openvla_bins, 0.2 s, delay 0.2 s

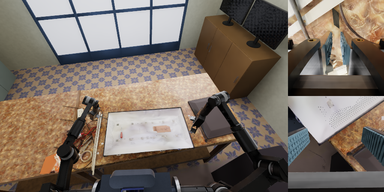R 359 234 1053, -5 59 81, 48 -70 54, 78. L -482 212 1367, -34 44 83, -45 70 -56, 13. Camera 1195, -2 -63 -78

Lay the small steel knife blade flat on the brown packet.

128 128 128 128 128 128 242 131 129 128 128 128 128 47
